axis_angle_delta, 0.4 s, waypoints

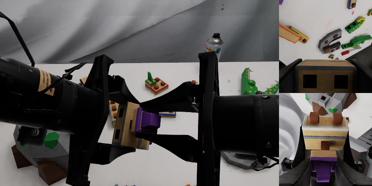R 176 -20 283, 33 88 -34, -87 14 -48, 31. L 204 15 238, 31 -57 -76, 87 -15 46, 63. Camera 27 -15 471, 73 4 -68, 0 -100 -5

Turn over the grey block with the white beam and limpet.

right position: 0.0 0.0 0.2; rotation: 0.46 -0.89 0.04 0.7; gripper: 1.9
left position: 0.1 0.0 0.4; rotation: -0.08 -0.63 0.78 0.3; gripper: 5.1
